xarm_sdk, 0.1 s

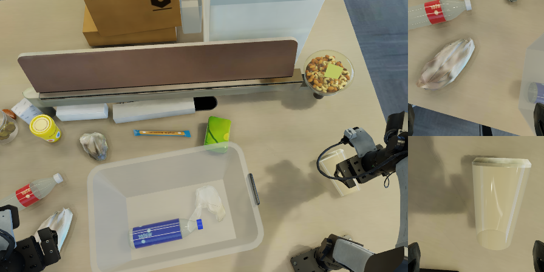R 195 -437 159, 18 4 -98, 8 -100 -3, 92. L 269 358 302, 46 1 -89, 1 -100 -1, 98. Camera 112 30 951, 37 -14 -92, -35 -94 0
right.set_servo_cartesian([195.0, -437.2, 158.7, -178.3, -10.3, 4.2])
right.set_gripper_position(799)
left.set_servo_cartesian([268.5, 357.7, 302.0, -179.1, -27.3, -0.1])
left.set_gripper_position(850)

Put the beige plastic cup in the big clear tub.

right.set_servo_cartesian([193.4, -452.8, 143.1, -179.4, -9.8, 4.0])
right.set_gripper_position(811)
left.set_servo_cartesian([268.6, 357.6, 302.1, -179.1, -27.3, -0.1])
